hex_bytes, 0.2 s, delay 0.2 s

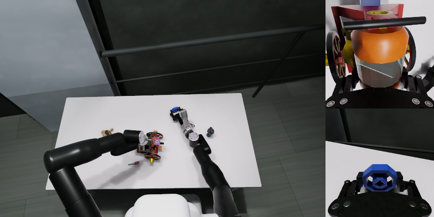R 85 1244 626, -36 25 90, 93 0 38, 54. L -66 1150 377, 26 94 21, 10 -25 96, 61. Camera 1277, 0 89 46, 100 0 0

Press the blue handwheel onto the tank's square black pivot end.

8C97EB7C48008008006D780080080080080080056F
